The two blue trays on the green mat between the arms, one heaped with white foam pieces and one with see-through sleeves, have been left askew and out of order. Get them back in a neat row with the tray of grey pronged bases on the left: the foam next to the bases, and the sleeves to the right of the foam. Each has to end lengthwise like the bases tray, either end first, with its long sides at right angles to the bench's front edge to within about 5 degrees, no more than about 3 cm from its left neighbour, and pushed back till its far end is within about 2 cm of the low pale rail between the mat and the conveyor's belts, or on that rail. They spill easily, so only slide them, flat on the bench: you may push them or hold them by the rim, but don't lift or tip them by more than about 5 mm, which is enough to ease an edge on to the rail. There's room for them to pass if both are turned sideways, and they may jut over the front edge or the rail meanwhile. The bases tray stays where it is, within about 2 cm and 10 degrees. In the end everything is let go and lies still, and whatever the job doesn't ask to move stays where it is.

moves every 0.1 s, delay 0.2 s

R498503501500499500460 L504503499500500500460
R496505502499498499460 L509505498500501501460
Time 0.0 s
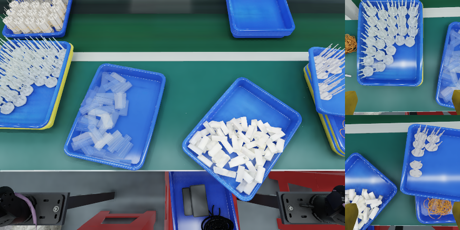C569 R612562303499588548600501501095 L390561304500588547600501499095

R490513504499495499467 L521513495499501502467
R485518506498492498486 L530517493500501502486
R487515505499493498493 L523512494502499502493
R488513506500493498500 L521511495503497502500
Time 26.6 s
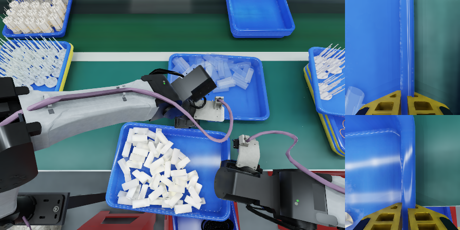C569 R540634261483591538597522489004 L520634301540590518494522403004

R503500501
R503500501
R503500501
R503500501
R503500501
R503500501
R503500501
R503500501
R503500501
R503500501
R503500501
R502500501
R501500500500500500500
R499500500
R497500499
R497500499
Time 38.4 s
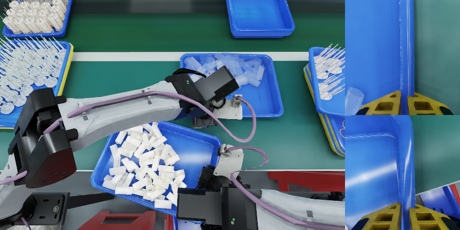C569 R529634258506589545594510468006 L532634302540590519497522402004

R440498505499511516500 L515488497501501498500
R441499509499510515500 L513487499502500497500
R442499511499509514500 L499483508503495500500
R445499514499508514500 L485479517504490502500
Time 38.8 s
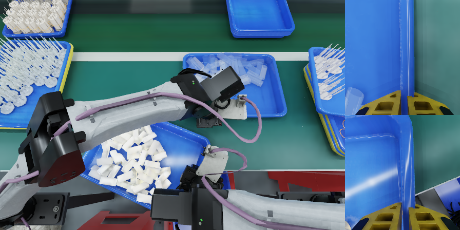C569 R519634258507589545591513460005 L535634302540590519498522402004

R452499513499508513500 L479478521504488503500
R459499514499508512500 L480479517503489504500
R465499515499509511500 L479480515502489504500
R471499516500509510500 L479480514502489504500
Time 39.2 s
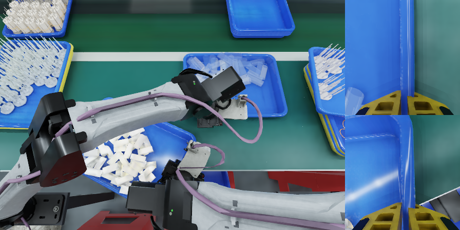C569 R508634261507589546588516456005 L535634302540590519498522402004

R477499516500509510500 L478481513502489504500
R482500514500508509500 L478481512501489505500
R484500513500508509500 L477481512501490505500
R484500511500508509500 L478481512501490505500
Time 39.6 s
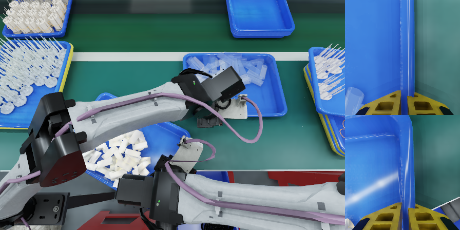C569 R504634264508589546587516454005 L535634302540590520499522402004

R485500510500507509500 L478481512501490505500
R485500509500507509500 L478481512501490505500
R486500509500507509500 L478481512501490505500
R486503506499506508500 L482489508500492504500
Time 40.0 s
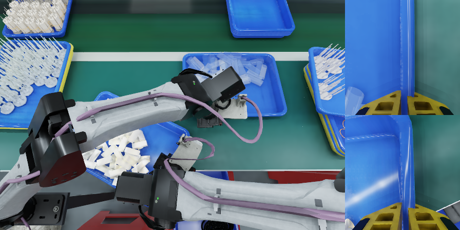C569 R504634265508589546587517453004 L535634302539590520499522402004

R487506504499505507500 L487496505500495503500
R487508502498505507500 L494503502499498501500
R488509501498504506500 L497508500499499501500
R488510500497504506500 L498510499498500501500
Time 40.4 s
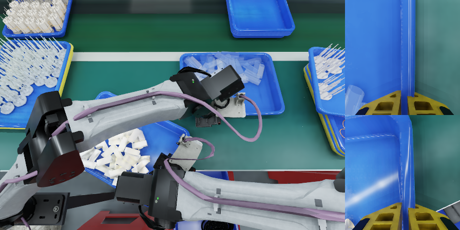C569 R504634265508589546587517453004 L533634303537591521502522402004

R488511499497503506500 L500512498
R488512499497503505500 L501514497498501500500
R488513498496503505500 L502517496498502500500
R489514497496503505500 L503519495497503500500
R489515496496502505500 L504520494497503500500
R489515496496502504500 L504521494497503500500
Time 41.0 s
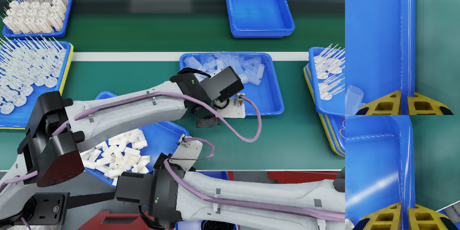C569 R504634265508589546587516453004 L533634303537591521501522402004

R489515496496502504500 L504520495497503500500
R489515496496502505500 L504520494497503500500
R489515496496502505500 L504520494497503500500
R489515496496502504500 L504520495497503500500
R489515496496502505500 L504520494497503500500
R489515496496502505500 L504520494497503500500
R489515496496502505500 L504520494497503500500
R489515496496502505500 L504520495497503500500
R489515496496502505500 L504520494497503500500
R489515496496502504500 L504520495497503500500
R494507498498501502538 L502510498499501500539
R500500500500500500538 L500500500500500500539
R499497500500500501521 L499499499500501500522
R497493500 L500499496
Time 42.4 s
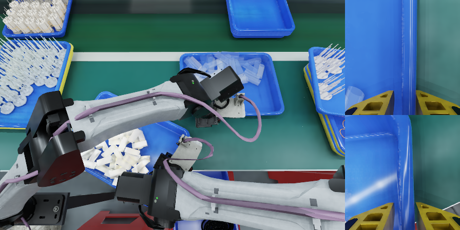C569 R504635265509589546587515454031 L533634303537590521502522402030

R496488499500501504500 L500494492499503500500
R496483497500501505500 L501488489499503500500
R495468493500501505500 L498471488500504500500
R493452491501501506500 L495456486500504500500
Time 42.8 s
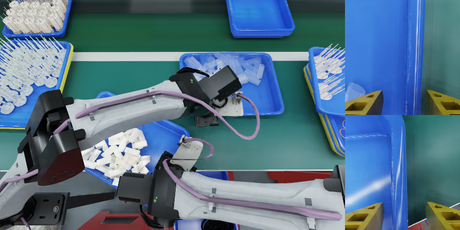C569 R506636265512588545588512454041 L532635304536591522504521402042

R497437490501501510500 L490441486497502499500
R502429489502501514500 L488431486495501497500
R518441496503503518500 L486441488491498496500
R531459502503504520500 L481458488487495497500
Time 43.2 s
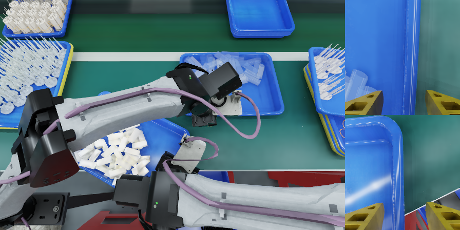C569 R507627263511588545588512455041 L529629303533592521505520402042

R527478505503504517500 L483476487487496498500
R519484509503506521500 L484486483485495500500
R514484514503508525500 L485487478484495499500
R510485513503507523500 L488486478487496499500
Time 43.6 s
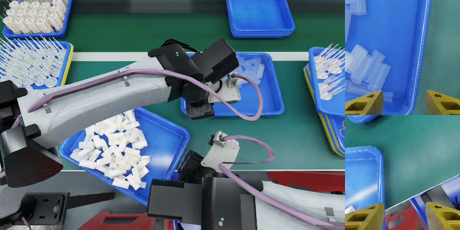C569 R520616262503588547586521454041 L523619304533593517515513402042

R509482516502509525500 L487484477487494499500
R509484518501510527500 L487481476488492498500
R508488515500509522500 L490482477489494498500
R509487517498511522500 L490483474490492499500
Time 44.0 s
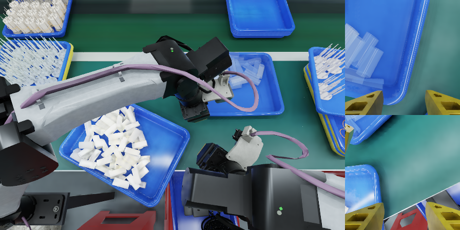C569 R529615266494587548579534449041 L519620302530595510524503403042

R507488519496512523500 L491483473490490499500
R504491514496509520500 L492486474491492500500
R508491517494511520500 L493485471492490500500
R507491519493512521500 L494485467492488501500
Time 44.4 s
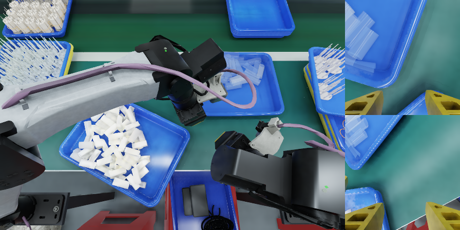C569 R539614272489587549568542440041 L514619298527596507537496407042

R503492515494509518500 L496486469493492501500
R504492519494510517500 L497486467495490502500
R504493521492510517500 L495487466496487504500
R510496528490513517500 L492489463497484506500
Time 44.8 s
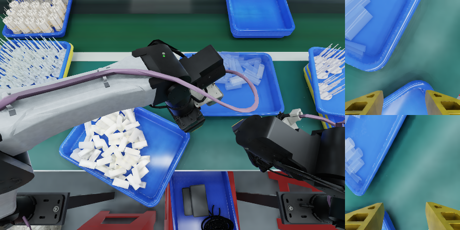C569 R547615278488588545553544428041 L512618293524597504550491414042

R512496530490514517500 L492489461498483508500
R507497527490513517500 L490493463499481509500
R505499528489512516500 L487496465499480511500
R495497520493507514500 L488495475500486508500
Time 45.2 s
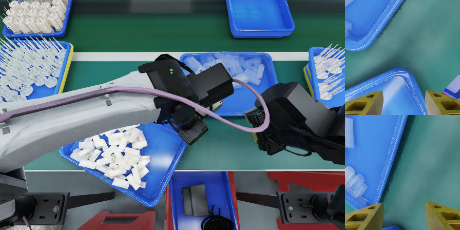C569 R556616286489592537535539415041 L512618284518598506565493424042

R492495521494506513500 L487498477500487510500
R491493521496506513500 L488500480501488511500
R492493523497507512500 L490501481500490511500
R493495521498507511500 L493504481500492512500
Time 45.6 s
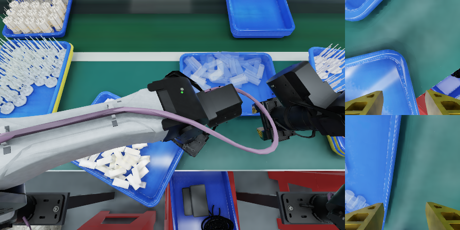C569 R561620291488595527521529407041 L510619278509599509578499437042

R491494519499506510500 L493509482500493514500
R490494519499506510500 L492510484500494515500
R490493520500506510500 L490508484499495514500
R489491517502504509500 L489505486499498512500
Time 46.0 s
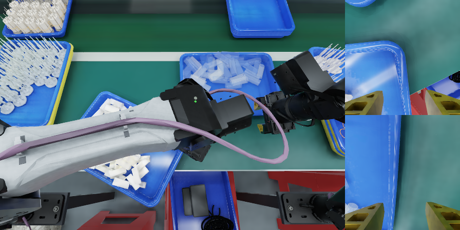C569 R564622294487597522513523404041 L511619276501599511584505447042

R488491517502504509500 L488503487499498512500
R488491518502505509500 L489503487499499513500
R489493519502506509500 L490504486499499514500
R490493517502505508500 L488506484498500514500
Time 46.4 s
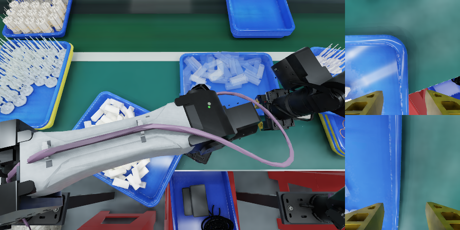C569 R565624296486597519509520402041 L510620275494599512588511453042

R489491516503504508500 L486505484498500514500
R487489516504503508500 L485503486498502512500
R487488515505503508500 L487501488498503510500
R487488515505502508500 L487501488498504508500
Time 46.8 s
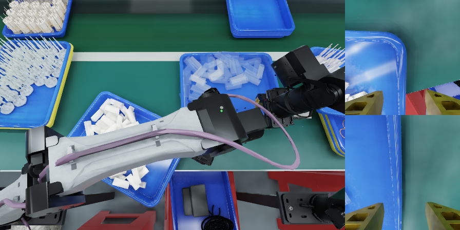C569 R566625297487598516505517402041 L511621274487598512589517457042

R487488515505502508500 L490501489498504507500
R487488515505502507500 L491502489498504507500
R487488515505502507500 L491501489498504507500
R487488515505502507500 L492501489498504506500
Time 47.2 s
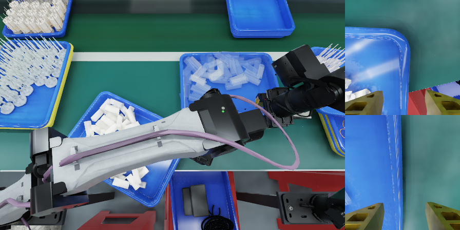C569 R566625297486598516504517402041 L510621274485598512589518458042

R487489514505502507500 L492502489498504506500
R487489514505502507500 L493502489498505506500
R487489514505501507500 L493502489498505506500
R487489514505501507500 L493502489498505506500
R487489514505501507500 L493502489498505506500
R487489514505502507500 L493502489498505506500
R487489514505502507500 L493502491498504505500
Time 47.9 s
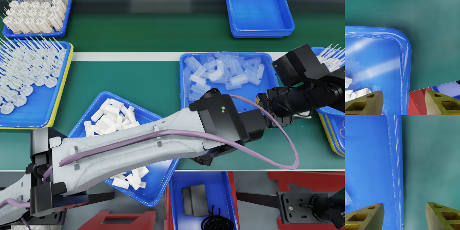C569 R566625297486598516504517402041 L509621273484598512589519458042

R489490512504501506500 L493501494498503505500
R490491511504501505500 L492500497499502504500
R491492510504501505500 L492500498499502504500
R491492510504501505500 L492500498499501504500
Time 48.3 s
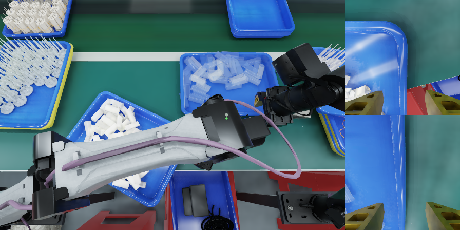C569 R565624298485597517503518402041 L510622271483598512587520456042

R491492510504501505500 L492500498498501504500
R491492510504501505500 L492500498498501504500
R491492509503501505500 L492500498498501504500
R491493509503501505500 L492500498499501504500
R492493509503501505500 L492499498498501504500
R492493509504501505500 L492499498499501504500
R492493509504501504500 L492499498499501504500
R492493509504501504500 L491499497499501504500
R492493509503501504500 L491499497498501504500
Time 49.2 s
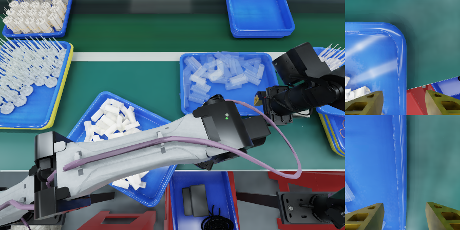C569 R564624298484597517503518402041 L510622272484598512587520455042

R493493509503501504500 L491499497499501504500
R493503508503501504500 L491510498499501504500
R492511508504501504500 L490518498499501504500
R493517507503501504500 L493521498
R494513505503501504500 L504509501500500497500
R494510507503501504500 L511502503502500493500
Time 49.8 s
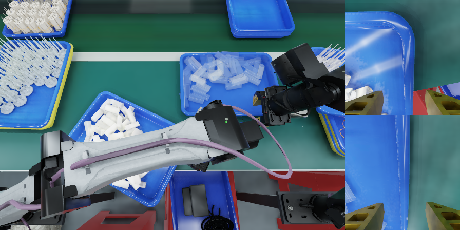C569 R564626299484597518503519402041 L506627270476596510585526455042

R492508508504501504500 L511501503502500493500
R493509507503501504500 L509504503501500494500
R494510505502501504500 L507504502501500494500
R494507506503501504500 L507502502501500494500
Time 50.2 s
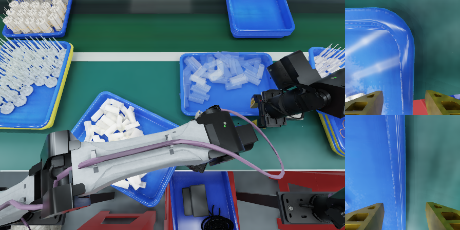C569 R564630299483597518503519402041 L506631270475596510585526454042

R493505508503501504500 L505501503501500495500
R494505509503501504500 L505497505501500494500
R494505510502501504500 L504496505501500494500
R495503509502501504500 L504494505501501494500
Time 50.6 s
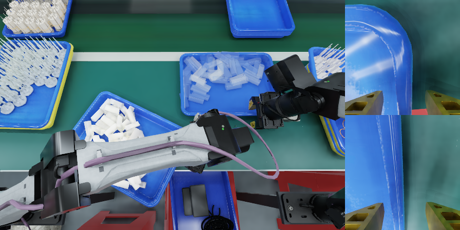C569 R564633299483597518503519402041 L505635270475596510585527454042

R495501507502501503500 L507489504502501493500
R494499506502501504500 L507488504502500493500
R494498506502501504500 L507488504502500493500
R494498505502501503500 L507488504502500493500
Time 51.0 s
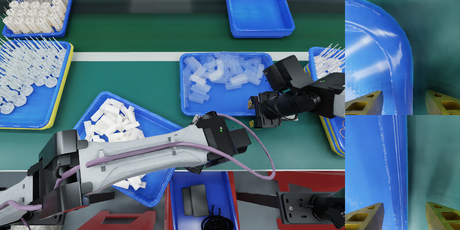C569 R564635300483597518502519402041 L504637270474596509584527454042

R494498505502500503500 L507488504502500493500
R494498505502500503500 L507488504502500494500
R494498505502501503500 L507487504502500494500
R494498505502501503500 L507487504501500494500
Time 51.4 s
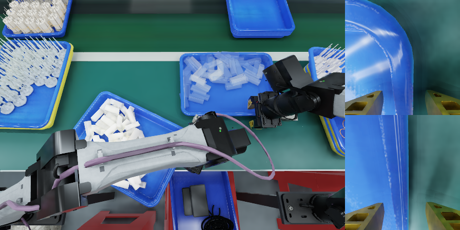C569 R564635300483597518502519402041 L504637270475596510585527454042

R494498505502501503500 L507488505501500494500
R495498505502501503500 L507487505502500494500
R495498506502501503500 L507487504502500494500
R495498505502500503500 L507487504501500494500
R495498504502500503500 L507487504501500494500
R495498504502500503500 L507487504502500494500
R495498503501500503500 L507487504502500494500
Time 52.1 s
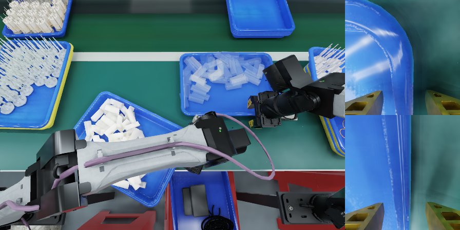C569 R564635301483597519502519402041 L504637270475596510584527454042

R496498503501500503500 L507487504501500494500
R496498503 L507488505501500494500
R496499503 L507488504501500494500
R496498503 L507487504502500494500
R496498503 L507488504502500494500
R496498503 L507487504502500494500
R496499503 L507488504501500494500
R496498503 L507487505501500494500
R497499503 L507487504501500494500
R497499502 L507487504502500494500
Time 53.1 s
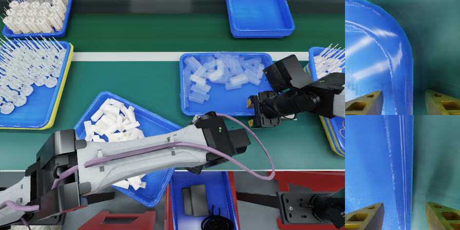C569 R563635301482597519502520402041 L504637270475596510584527453042

R497499502 L507487504502500494500
R497499502 L507475504502500494500
R497499502 L507463504501499494500
R497499502 L507464504501499494500
R498499502 L505471504501500495500
L499488502
L499494502
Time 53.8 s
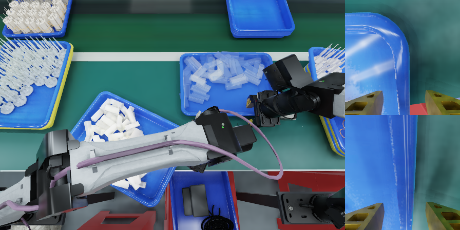C569 R563634301481596520502520402041 L507632271478597510585525454042

L501498502501500496500
L503499503501500495500
L506497504501500494500
L509495505502500493500
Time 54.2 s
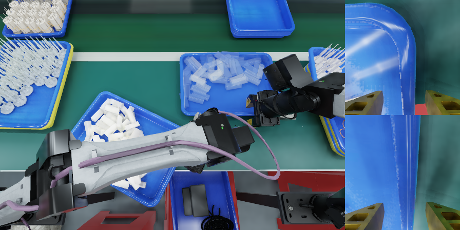C569 R562634301480596520502521402041 L504634270474596510584527453042

L508496505502500493500
L507496504501499494500
L506493504501500494500
L507490504502500494500
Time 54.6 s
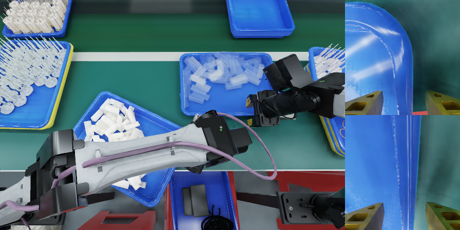C569 R563634302480596520502521402041 L505636270475596510584527453042

L507490504501499494500
L506489504501499494500
L506489504501500494500
L506490504501500495500
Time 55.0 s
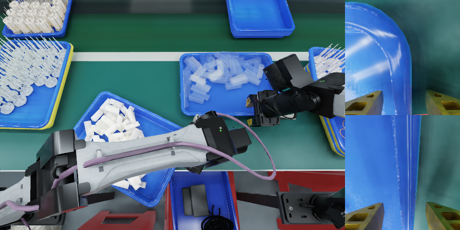C569 R563634302480596520502521402041 L505637270476596510585526453042

L505490504501499495500
L505489504501499495500
L505489504501499495500
L505489504501500495500
L505489504501500495500
L505489504501500495500
L505489504501499495500
L505489504501499495500
L505489504501499495500
L505489504501500495500
L505489504501500495500
L505490503501500495500
L505489503501499495500
L505489503501499495500
L504489503501500495500
L504489503501500495500
L504489503501500495500
L505489504501499495500
L505489503501500495500
L505479503501500495500
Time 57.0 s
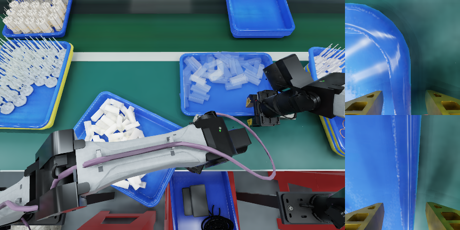C569 R563634302480596520502521402041 L505637270476597510585526453042

L505468504501499495500
L505468503501499495500
L504473503501499496500
L499486502
L499494502
L500498502
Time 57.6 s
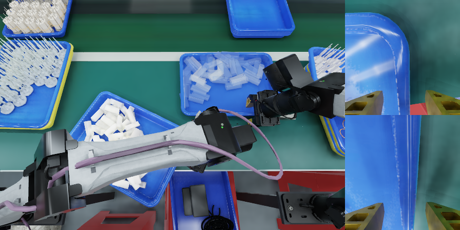C569 R563634302480596520502521402041 L506632271478597511585524454042

L500501502
L502503503501500497500
L504502503501500496500
L505501504501500495500
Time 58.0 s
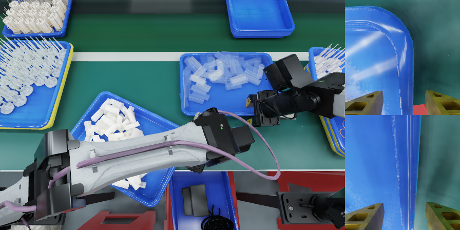C569 R563634302480596520502521402041 L505634270476597510585526453042

L505498503501499495500
L505495504501499495500
L505492504501500495500
L505492503501500496500
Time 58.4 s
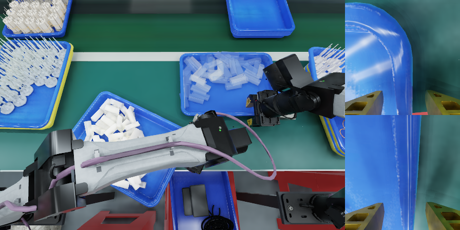C569 R563634302480596520502521402041 L505636270476597510585526453042

L504492503501500496500
L504491503501499496500
L504491503501499496500
L504491503501500496500
L504492503501500496500
L504492503501500496500
L504491503501499496500
L504491503501499496500
L504491503501500496500
L504491503501500496500
L504491503501500496500
L504492503501499496500
L504491503501500496500
L504491503501500496500
L504491503501500496500
L504491503501499496500
L504492503501499496500
L504492503501500496500
L503492503501500496500
L503492503501500497500
